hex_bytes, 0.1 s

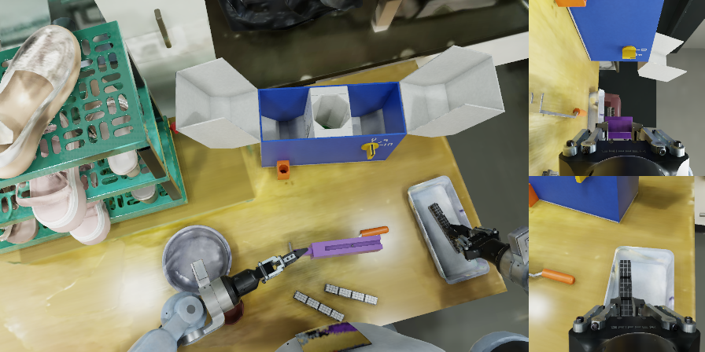R 440 1090 181, -32 81 49, 88 6 47, 16. L 86 1053 120, 88 9 46, 8 -100 5, 30. Camera 1178, 0 96 27, 100 0 0

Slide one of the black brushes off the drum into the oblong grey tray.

7D680984376D805856FF5800800800800800800FFF
